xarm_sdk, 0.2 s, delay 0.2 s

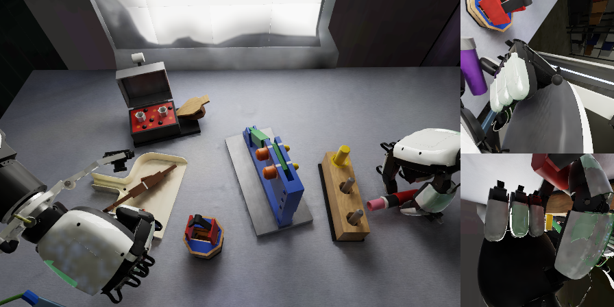R 381 -264 23, -31 65 -69, -95 -24 21, 22, tips 47 95 69, 48 47 72, 23 73 8, 36 71 -7, 49 71 -22. L 309 193 71, 15 1 -99, -69 -72 -11, 20, tips 28 -96 75, 28 -48 77, 18 -73 13, 35 -70 1, 50 -70 -13. Camera 166 30 500, 57 2 -82, -2 -100 -4
right.set_servo_cartesian([380.6, -264.2, 22.9, 163.3, 43.6, -87.7])
right.set_gripper_position(197)
right.move_thumb(47.0, 95.4, 68.9)
right.move_index(47.7, 47.4, 71.7)
right.move_middle(23.2, 72.7, 8.4)
right.move_ring(36.3, 71.4, -7.3)
right.move_little(49.0, 71.2, -21.7)
left.set_servo_cartesian([309.0, 192.6, 70.6, -173.7, -5.7, -44.2])
left.set_gripper_position(177)
left.move_thumb(28.0, -96.1, 74.8)
left.move_index(27.7, -48.1, 77.2)
left.move_middle(17.8, -73.2, 12.6)
left.move_ring(34.7, -70.1, 1.2)
left.move_little(50.4, -70.4, -13.2)

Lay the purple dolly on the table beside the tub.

right.set_servo_cartesian([388.3, -279.4, 22.8, 164.5, 42.1, -87.9])
right.set_gripper_position(0)
right.move_thumb(47.2, 95.7, 68.8)
left.set_servo_cartesian([279.6, 199.7, 53.3, -177.8, -2.8, -47.2])
left.set_gripper_position(0)
left.move_thumb(28.1, -96.3, 74.8)
